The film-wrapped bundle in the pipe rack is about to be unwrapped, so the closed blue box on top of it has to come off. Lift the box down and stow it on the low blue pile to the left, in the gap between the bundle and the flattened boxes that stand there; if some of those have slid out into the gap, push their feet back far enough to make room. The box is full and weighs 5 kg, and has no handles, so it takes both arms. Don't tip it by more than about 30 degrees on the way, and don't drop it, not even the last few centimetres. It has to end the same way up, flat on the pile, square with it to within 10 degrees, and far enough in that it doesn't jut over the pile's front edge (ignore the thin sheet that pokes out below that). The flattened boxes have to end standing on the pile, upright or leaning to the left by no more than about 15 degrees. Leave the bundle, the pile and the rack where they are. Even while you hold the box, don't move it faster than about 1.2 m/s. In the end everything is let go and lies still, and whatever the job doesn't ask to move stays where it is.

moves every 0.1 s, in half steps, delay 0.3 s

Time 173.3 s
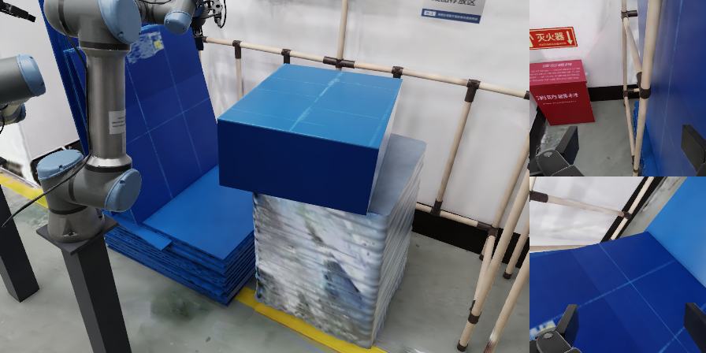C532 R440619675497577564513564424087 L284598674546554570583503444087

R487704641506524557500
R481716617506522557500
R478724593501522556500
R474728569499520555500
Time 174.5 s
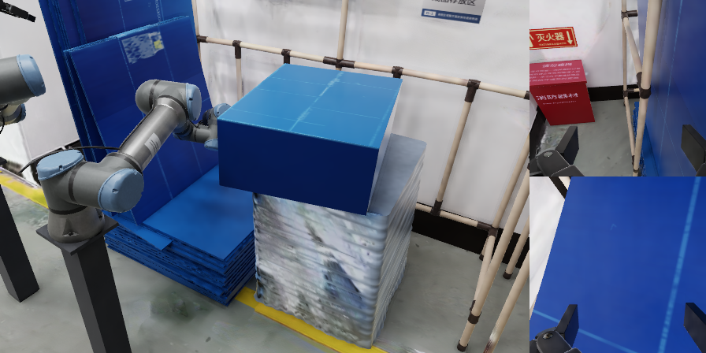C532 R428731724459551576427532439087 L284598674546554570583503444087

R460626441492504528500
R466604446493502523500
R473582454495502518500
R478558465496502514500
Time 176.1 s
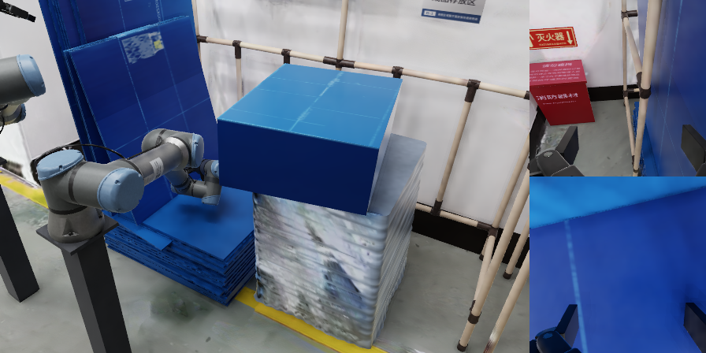C532 R414775706447541575418500442087 L284598674546554570583503444087

R490502507
R488500508
R486500509
R483498507
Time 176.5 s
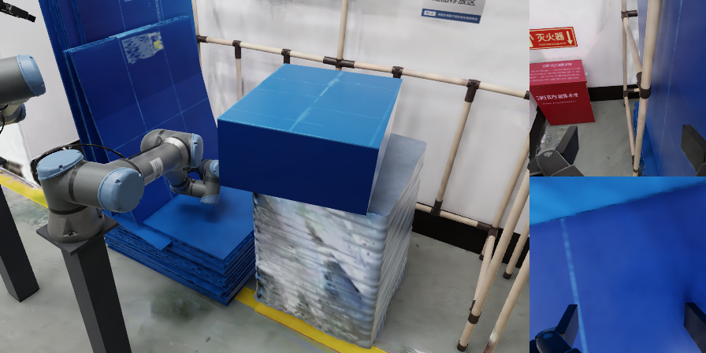C532 R413775707447541575418500442087 L284598674546554570583503444087

R483498507
R483498507
R482498510
R482496510
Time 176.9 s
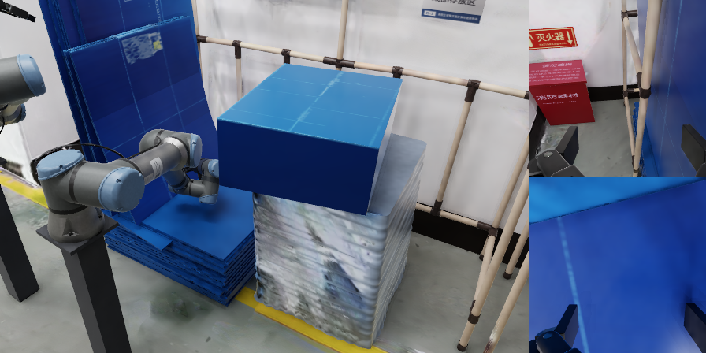C532 R411775708447541575418500443087 L284598674546554570583503444087

R480498511
R482498508
R482498508
R483498507
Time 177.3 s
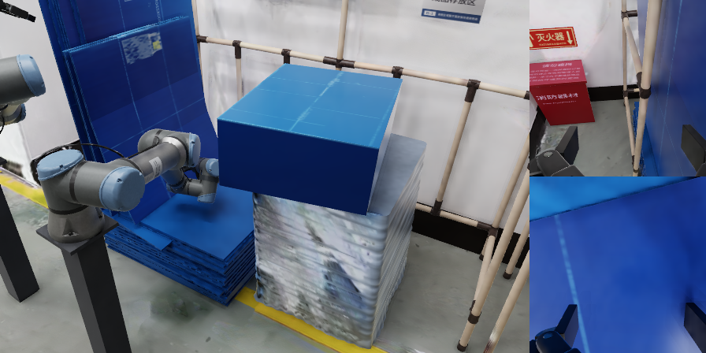C532 R408775710447541575418500443087 L284598674546554570583503444087

R482498508
R480498509
R480496509
R476496510
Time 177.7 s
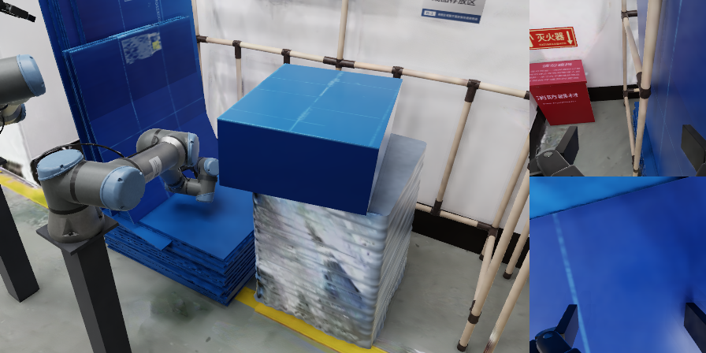C532 R406775711448541575418500443087 L284598674546554570583503444087

R469494514
R475494512
R464492520
R457490524
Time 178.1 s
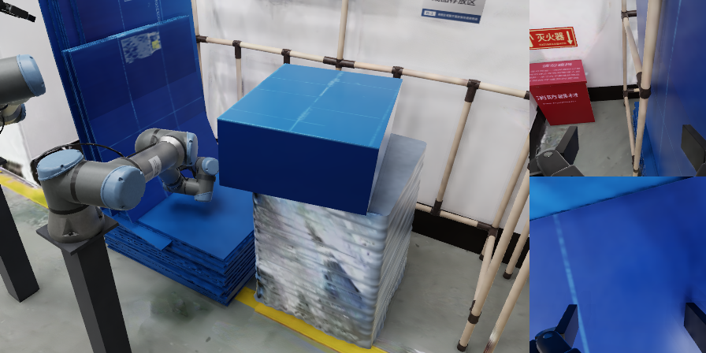C532 R405775711448541575418500443087 L284598674546554570583503444087

R482496510
R482496510
R482496508
R480498509
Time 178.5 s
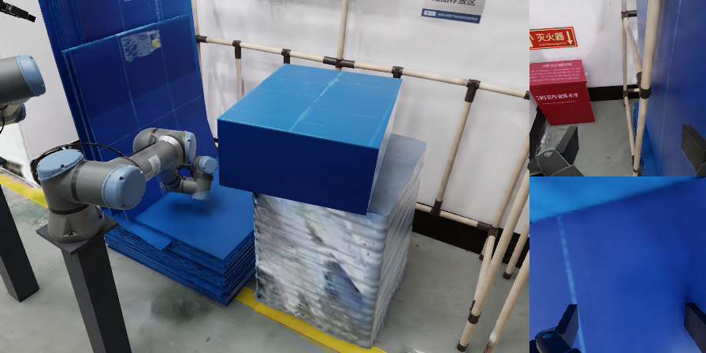C532 R401774713447541575418500443087 L284598674546554570583503444087

R480498509
R480498509
R481498506
R479498507
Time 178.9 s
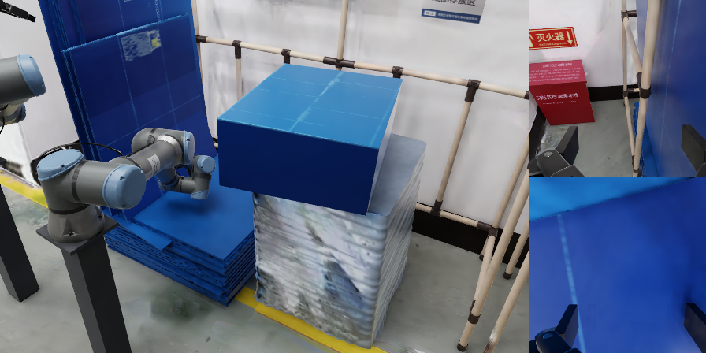C532 R399774715448541575418500443087 L284598674546554570583503444087

R482498504
R477496507
R480496504
R475496508
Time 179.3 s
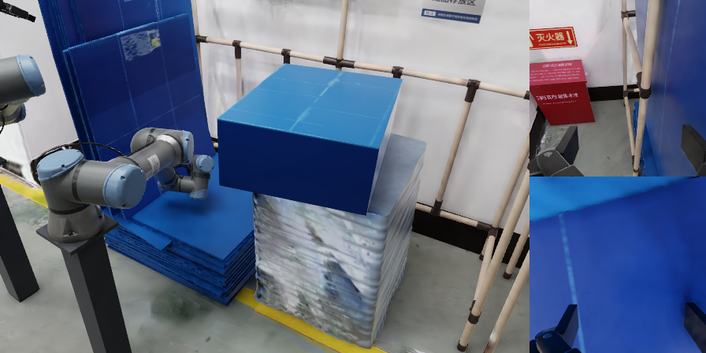C532 R398773715448541575418500443087 L284598674546554570583503444087

R483496506
R478496509
R476496510
R500500500
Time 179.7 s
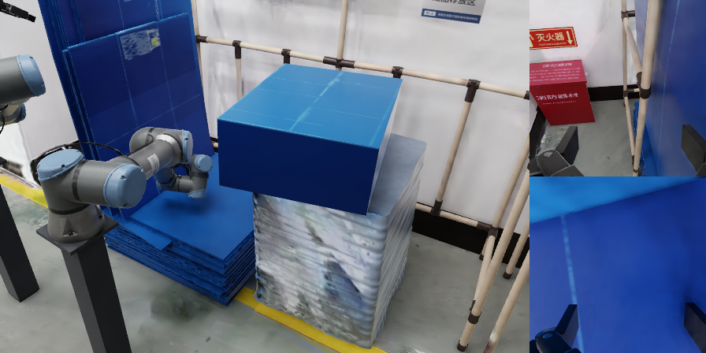C532 R397773716448541575418500443087 L284598674546554570583503444087

R500500500500500500500
hold
R501502497
hold
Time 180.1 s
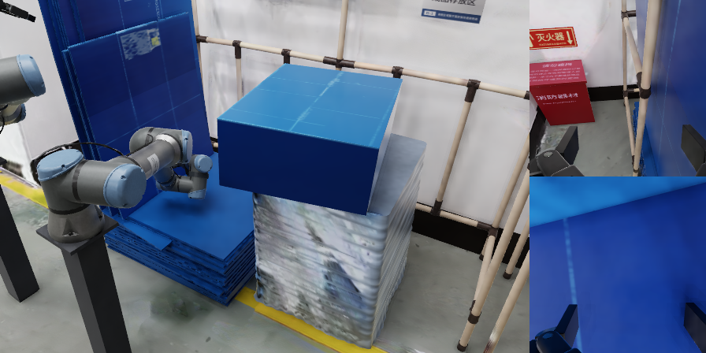C532 R396773716448541575418500443087 L284598674546554570583503444087

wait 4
R499498503
R497498503
R495498504
R491498505
R489498506
R486496509
R485496507
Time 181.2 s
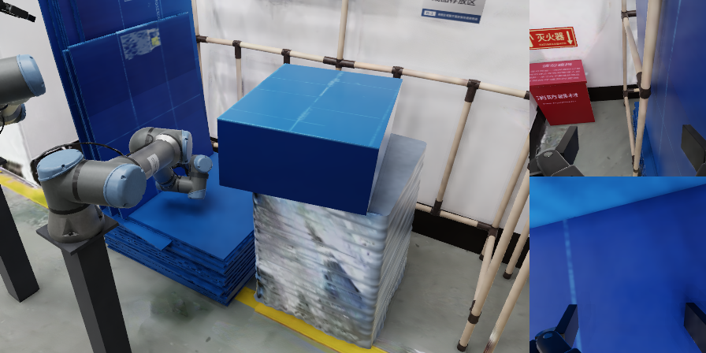C532 R396774715448541575418500443087 L284598674546554570583503444087

R485498507
R487498504
R485498505
R486498502
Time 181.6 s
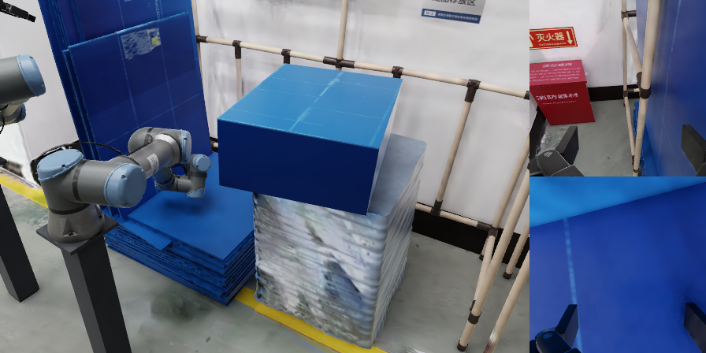C532 R395774716448541575418500443087 L284598674546554570583503444087

R486498502
R484498503
R484498503
R486498502
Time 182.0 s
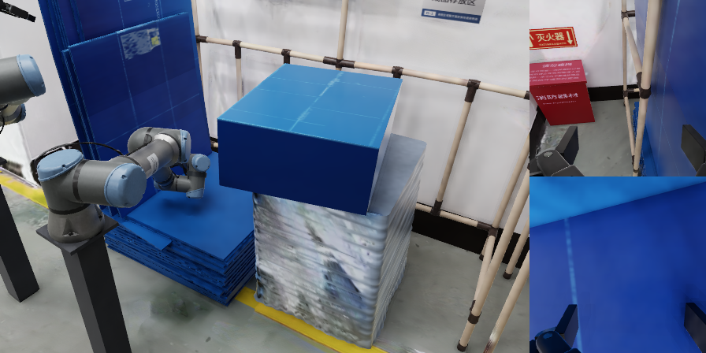C532 R394773717449541575417500444087 L284598674546554570583503444087

R482496504
R479494507
R485496505
R480494509
R487496506
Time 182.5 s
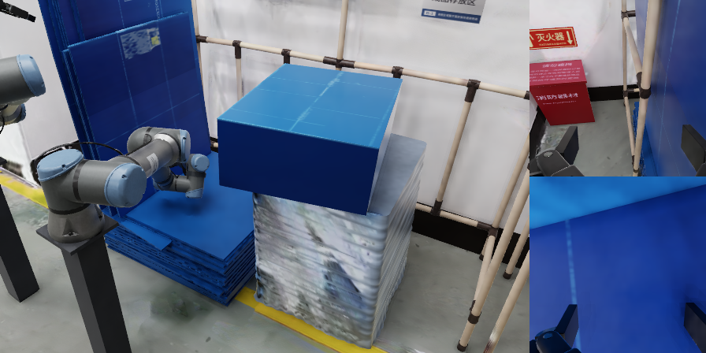C532 R393774717449541575417500444087 L284598674546554570583503444087

R481492512
R491498505
R489498506
R490498503
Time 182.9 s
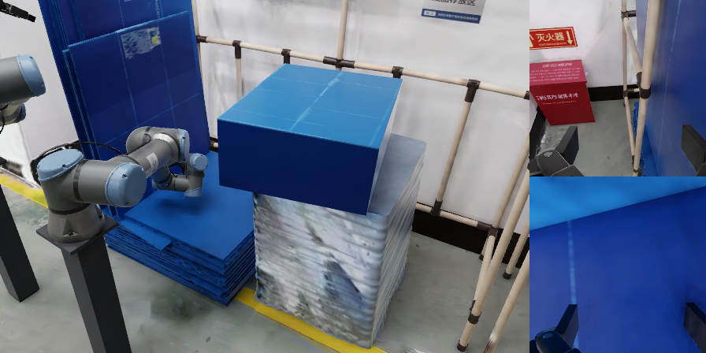C532 R392773718448541575418500443087 L284598674546554570583503444087

R488494508
R492500502
R492500502
R492500502
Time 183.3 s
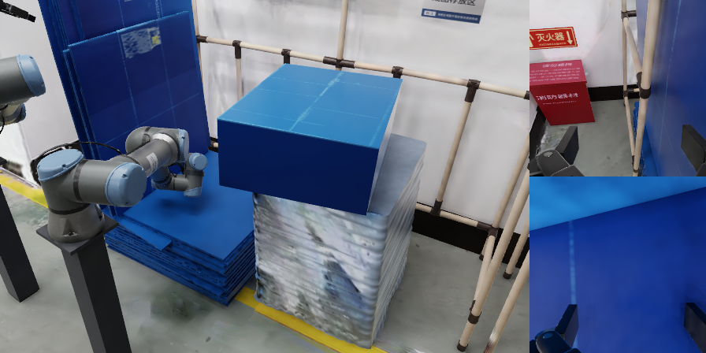C532 R391773718448541575418500443087 L284598674546554570583503444087

R494500500
R494500500
R494500500
R500500500
hold
R502500499
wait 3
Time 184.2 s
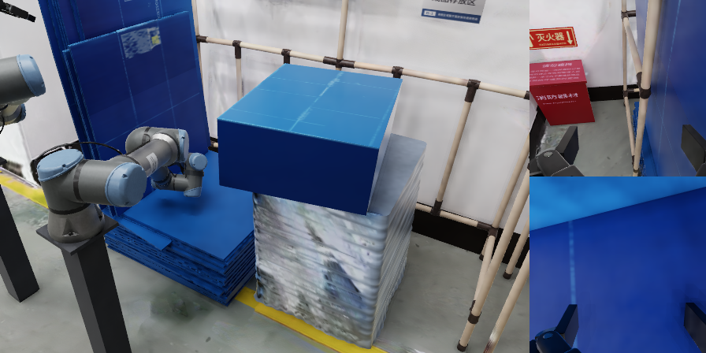C532 R391773718448541575418500443087 L284598674546554570583503444087

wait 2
R506492492
R512484484
R521468468501502497500
R529456459503502495500
R537436438503504489500
R542424423503504482500
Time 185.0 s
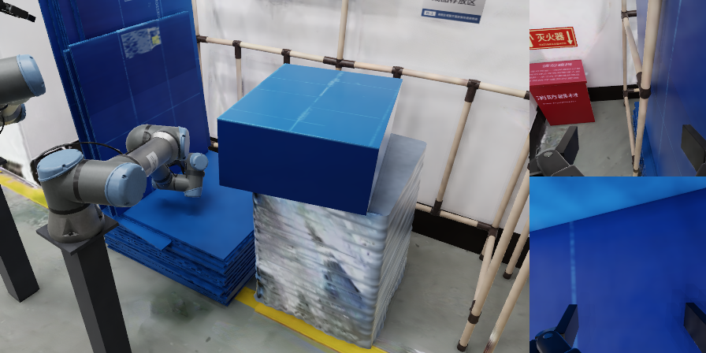C532 R392772716448541575418500443087 L284598674546554570583503444087

R539414412502506480500
R536414411502504480500
R531414408503504482460
R529414407505504482460
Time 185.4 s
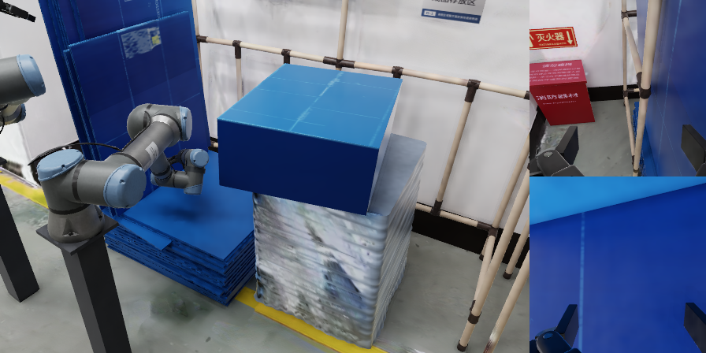C532 R398761704453544576417507445087 L284598674546554570583503444087

R525412408505506482460
R522414407503504482460
R522414407503504482460
R522414405503504484460
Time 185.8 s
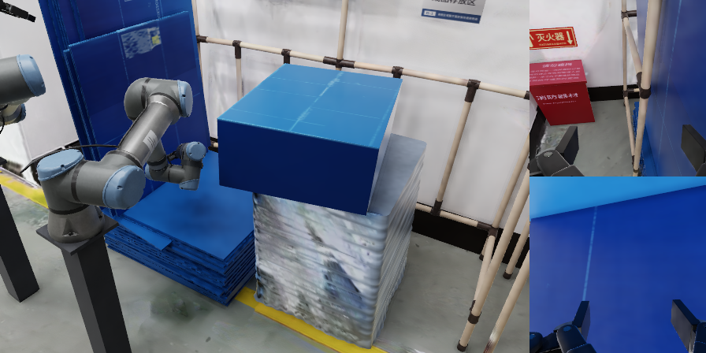C532 R404746687460548578417517447062 L284598674546554570583503444087

R517414404503504484468
R517414404501504485485
R515416405503504484492
R515414403503504484500
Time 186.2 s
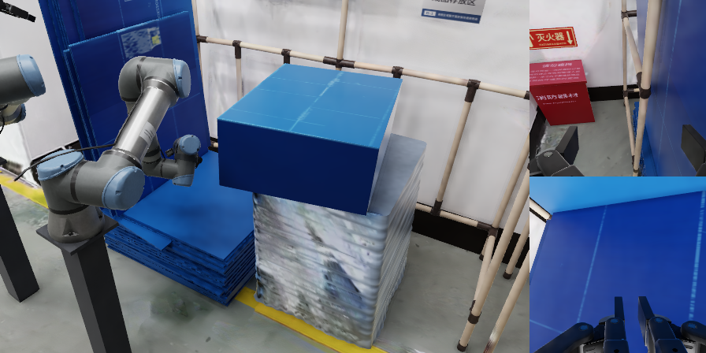C532 R407730670467550580418527450011 L284598674546554570583503444087

R512416401503504484500
R512414401501504485500
R512416401502504487500
R512416401502504487500
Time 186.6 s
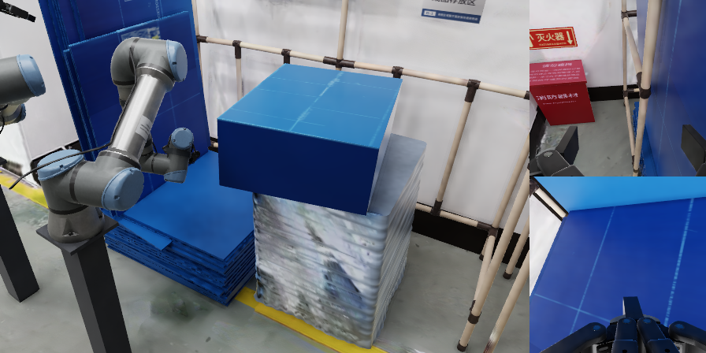C532 R410715652474552582420535452000 L284598674546554570583503444087

R510418402502504487500
R510418402502504487500
R512418400502504487500
R514418399502504487500
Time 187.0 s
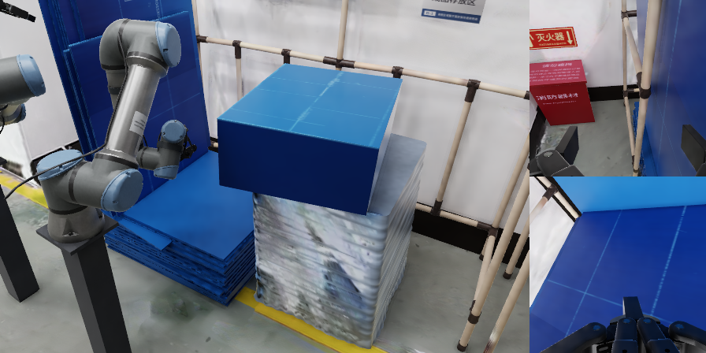C532 R412700634481553582422543454000 L284598674546554570583503444087

R516420400502504487500
R518420400503502489500
R520422399503502489500
R520422399503502489500
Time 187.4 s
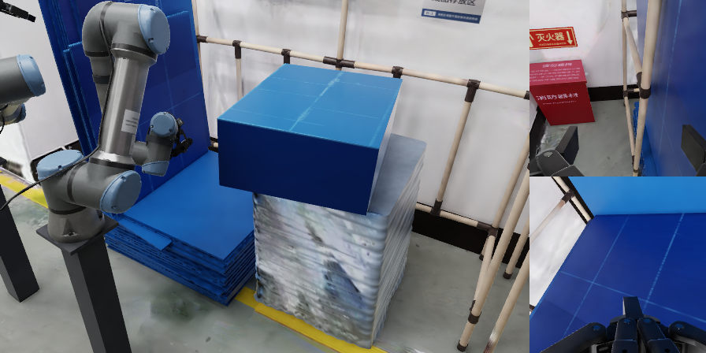C532 R414685616487554583425549456000 L284598674546554570583503444087

R522422400501504489500
R526422399501502491500
R529422400501502491500
R533424399503502491500
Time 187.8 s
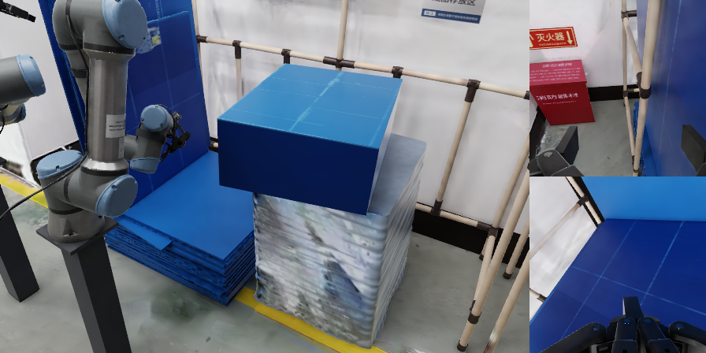C532 R418671598492553584428555458000 L284598674546554570583503444087

R533424401501502491500
R538424402501502491500
R541424405501502491500
R543424404501502491500
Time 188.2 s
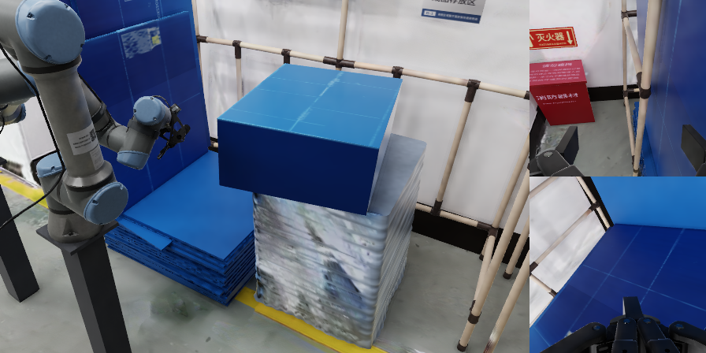C532 R423657579496553585431560460000 L284598674546554570583503444087

R545426404502502493500
R546424403502502493500
R549428404502502493500
R550426406500502494500
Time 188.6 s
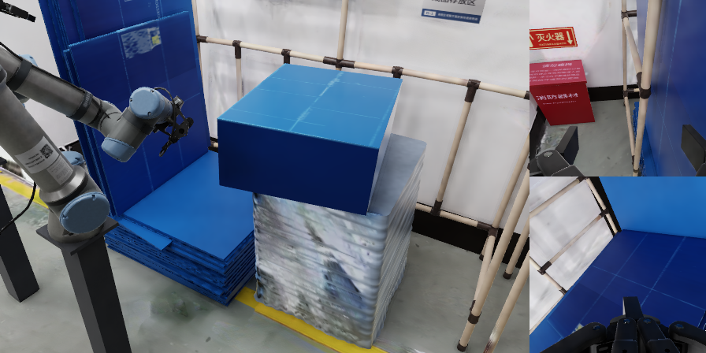C532 R431644562500553585433563461000 L284598674546554570583503444087

R552428408
R554428407501500496500
R556430406
R557430408501500496500
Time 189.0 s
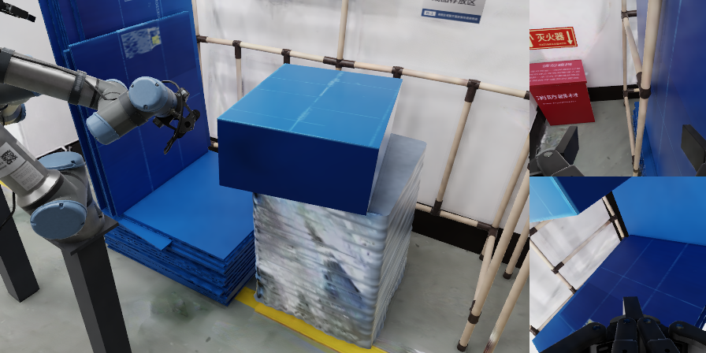C532 R439630544503552585435566462000 L284598674546554570583503444087

R550440421
R542450434
R524474463
R510488484
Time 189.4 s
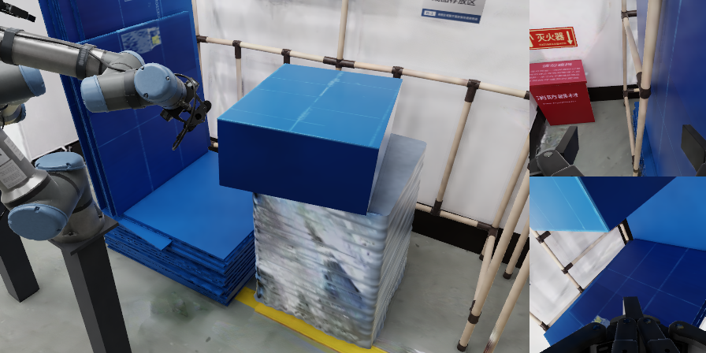C532 R450618528504552585436567462000 L284598674546554570583503444087

hold
hold
hold
R506498500
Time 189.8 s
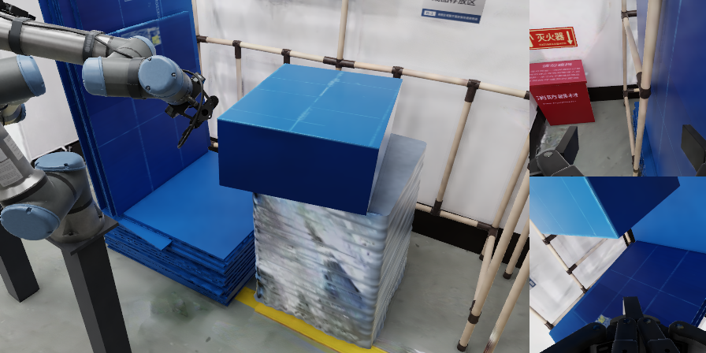C532 R454613521504552585437567462000 L284598674546554570583503444087

R527490500502502499500
R562478497
R597468494503502497500
R628464492
R654468490503500495500
R681474488
R699488486503500495500
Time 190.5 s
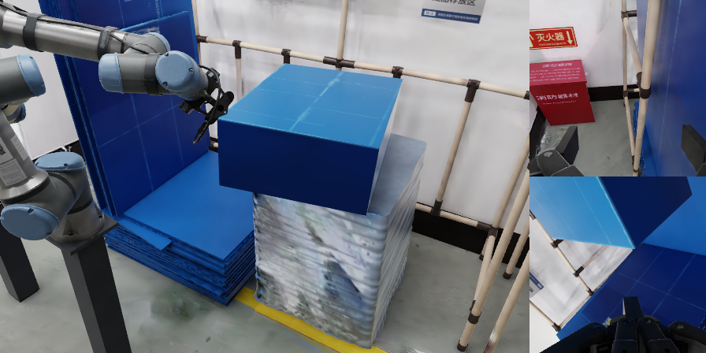C532 R466609520505551586437568464000 L284598674546554570583503444087

R713504484504502494500
R722526483504502494500
R725546482504502494500
R723568481503502495500
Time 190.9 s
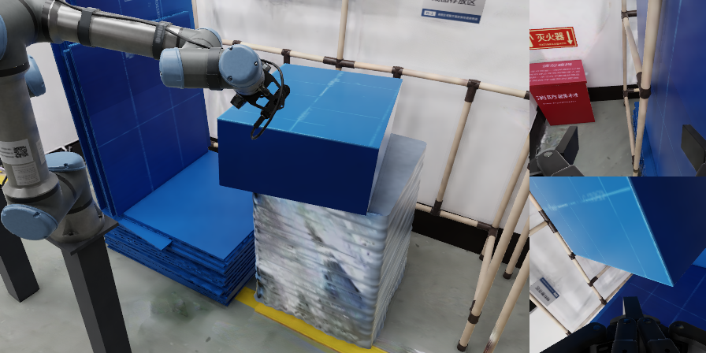C532 R499605518507549587439571465000 L284598674546554570583503444087

R712588480504502494500
R698608480504502494500
R677620483504502494500
R658628482
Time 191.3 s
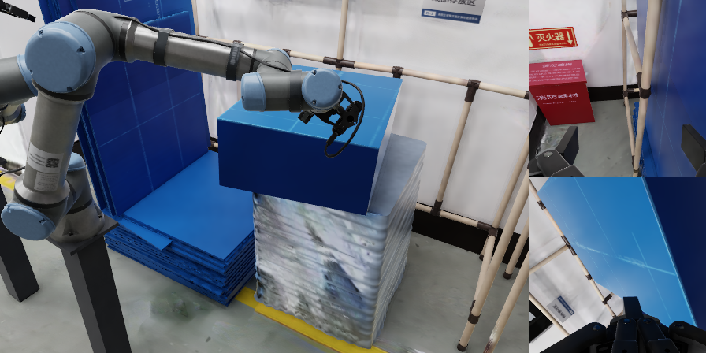C532 R540613515510547588441574467000 L284598674546554570583503444087

R634628484503500497500
R611626485503500497500
R587614489
R566598491501502497500
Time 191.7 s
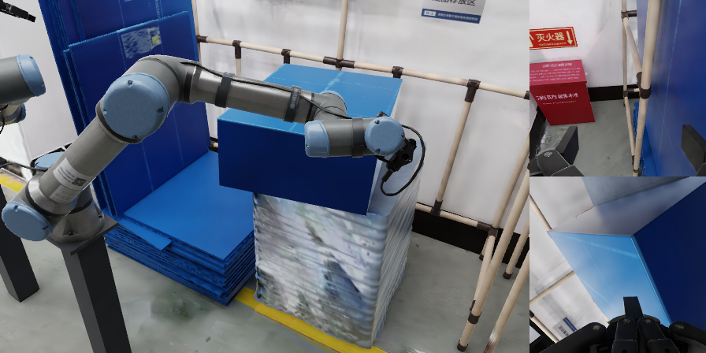C532 R571635512512544589443576470000 L284598674546554570583503444087

R546574493
R526548496
R511520496
R502506499
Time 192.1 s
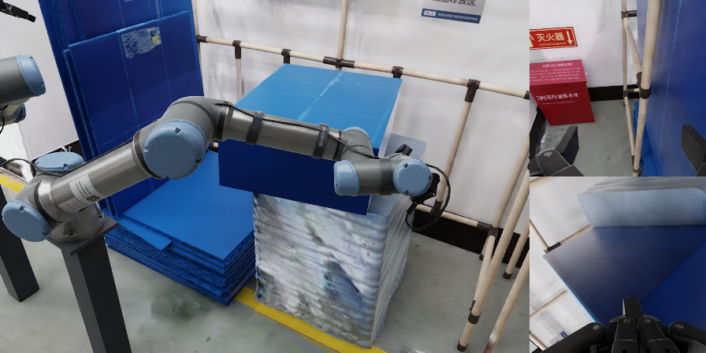C532 R587655510513543589444578471000 L284598674546554570583503444087

hold
hold
hold
L501490504502502499500
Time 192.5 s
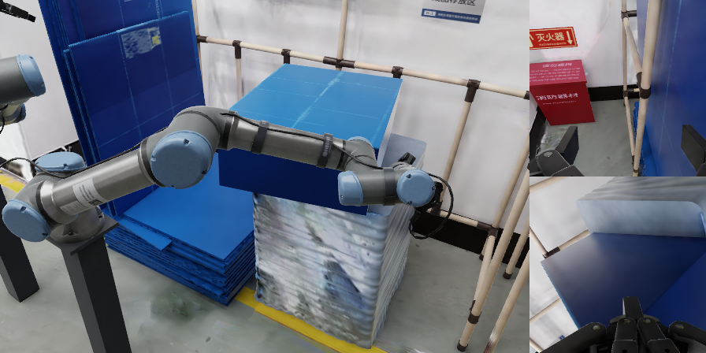C532 R589659510513543590444578471000 L284598674546554570583503444087

L504464518510506497500
L506426538521514493500
L505388559533522491500
L500358571541526489500
L494336580548528487500
L486322580554530485500
L475320579558530485500
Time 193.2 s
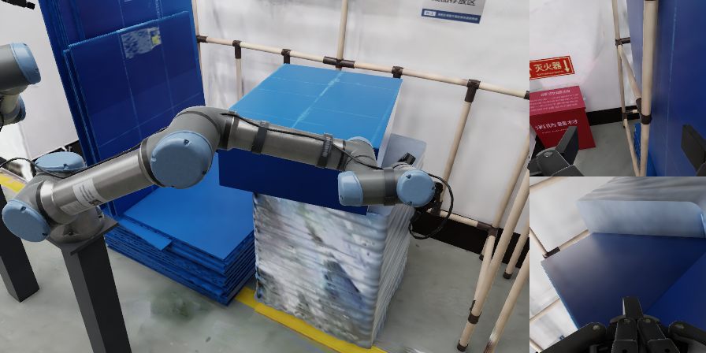C532 R589659510513543590444578471000 L284583681555542573577509437087

L461322574560528485500
L452338566560526483500
L444354556558522483500
L443378546551518483500
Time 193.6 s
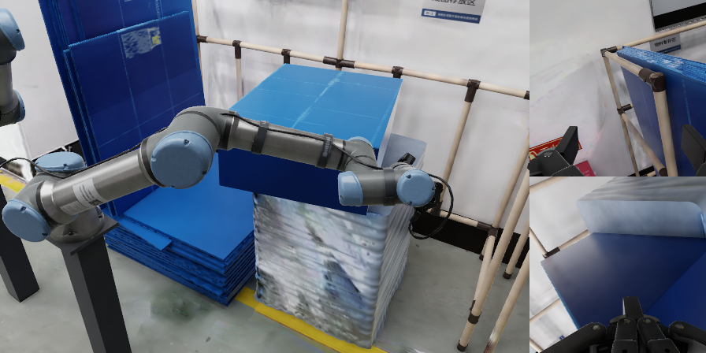C532 R589659510513543590444578471000 L281552696570511570566525429087

L446402534544514486500
L455430525532512490500
L471458514522506495500
L489482506510502497500
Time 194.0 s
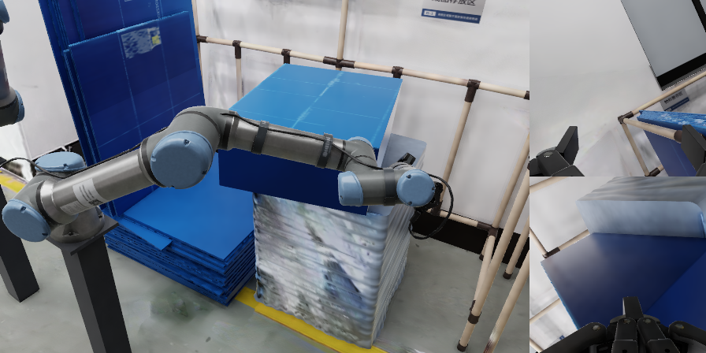C532 R589659510513543590444578471000 L271526706579481559561543433087

L498496501
hold
hold
hold
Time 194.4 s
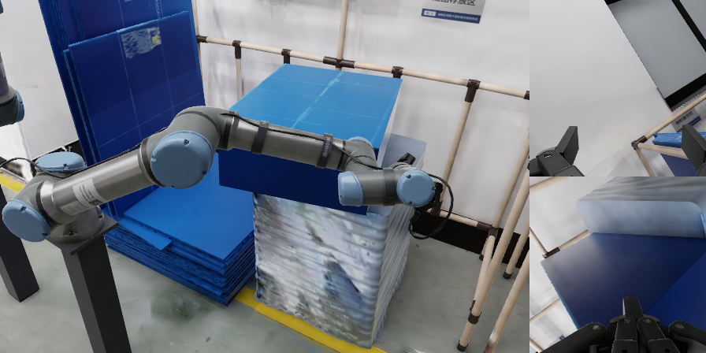C532 R589659510513543590444578471000 L267519708580471553560549436087

L506494498499504498500
L525480494499512492500
L553460487499524484500
L580438480497536472500
L596420473495546464500
